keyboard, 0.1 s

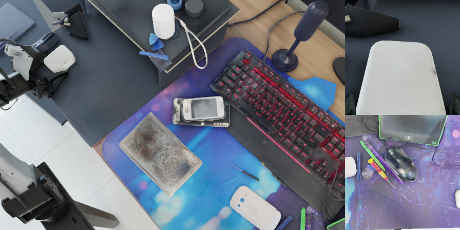R 277 434 -137, 33 90 30, 65 1 -76, 98. L -319 730 427, 61 38 70, 76 -1 -65, 75. Camera 746, 0 93 36, 100 0 0

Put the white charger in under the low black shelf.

L> x4
